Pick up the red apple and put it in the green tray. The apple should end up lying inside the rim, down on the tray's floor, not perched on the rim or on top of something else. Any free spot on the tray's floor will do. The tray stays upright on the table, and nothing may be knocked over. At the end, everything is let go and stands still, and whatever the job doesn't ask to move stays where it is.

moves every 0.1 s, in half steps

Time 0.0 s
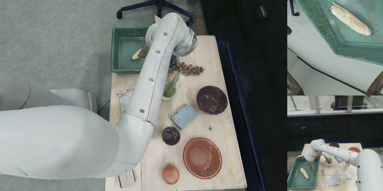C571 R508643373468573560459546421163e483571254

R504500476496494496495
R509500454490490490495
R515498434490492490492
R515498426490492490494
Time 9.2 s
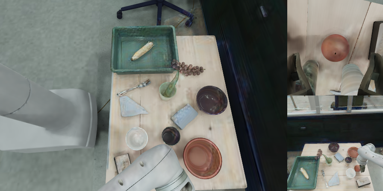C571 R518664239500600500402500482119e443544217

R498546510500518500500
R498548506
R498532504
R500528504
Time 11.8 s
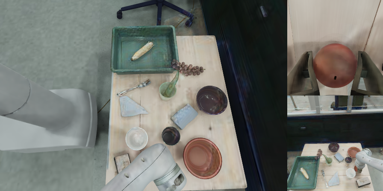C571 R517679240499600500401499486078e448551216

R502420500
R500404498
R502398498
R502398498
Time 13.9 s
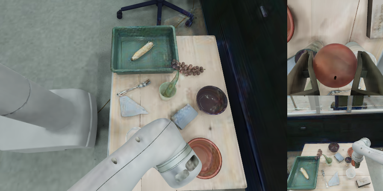C571 R517648254499600500401499485078e441535223

R503496550
R503498550500494498490
R501500564
R501498580500494500490
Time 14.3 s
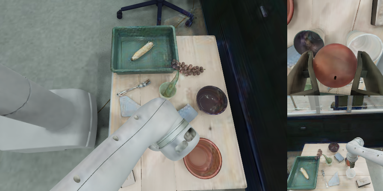C571 R517647264499600500401499483078e444534226

R503500554
R503500554
R501500564500496500490
R501500580500494500490
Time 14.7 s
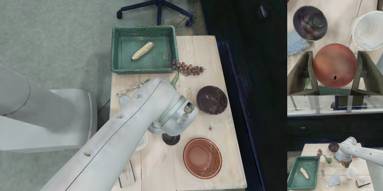C571 R517647277499600500402499481078e449534230

R501502554
R499502554500494498490
R499502564
R501500580500494500490
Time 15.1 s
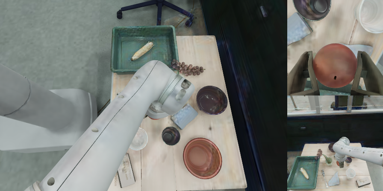C571 R517647289500600500402500479078e454534235

R501500556
R501502556
R501502566500496500490
R499502580500494500490
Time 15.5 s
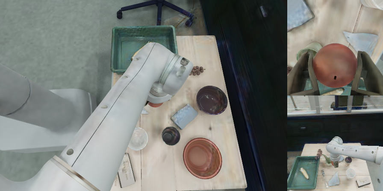C571 R517647299500600500403500478078e458534240

R499504554
R499504556500494500490
R501504566
R499504580500494500490
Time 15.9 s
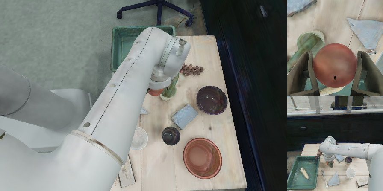C571 R517647313500600500403500476078e464535248

R499504556
R497502556
R499502566500496500490
R499504580500494500490
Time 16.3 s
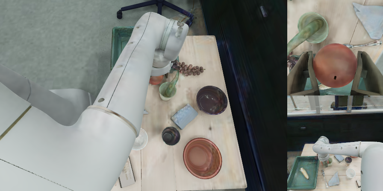C571 R517647325500600500404500474078e469536255

R497504556
R497504556
R499504564500496500490
R499506578500494500490
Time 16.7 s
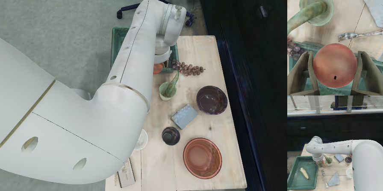C571 R517647335500600500404500472078e474538262

R497506554
R497506554500496502490
R501504564
R499506578500496500490
